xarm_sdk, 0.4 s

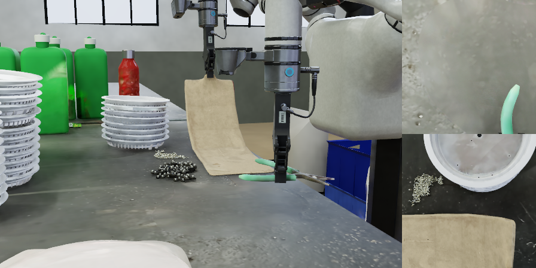R 270 -321 195, 0 11 -99, -6 -99 -10, 9. L 301 269 58, -1 0 -100, -34 -94 1, 16. Camera 590 927 253, -23 -96 -18, -97 23 0
right.set_servo_cartesian([269.7, -320.8, 194.8, -174.0, 0.4, -3.2])
right.set_gripper_position(126)
left.set_servo_cartesian([300.5, 268.7, 58.0, 179.7, 0.2, -20.0])
left.set_gripper_position(225)

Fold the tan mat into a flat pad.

right.set_servo_cartesian([270.8, -280.6, 293.8, -168.9, -0.2, -3.6])
right.set_gripper_position(0)
left.set_servo_cartesian([300.3, 268.7, 57.8, 179.7, 0.2, -20.0])
left.set_gripper_position(0)
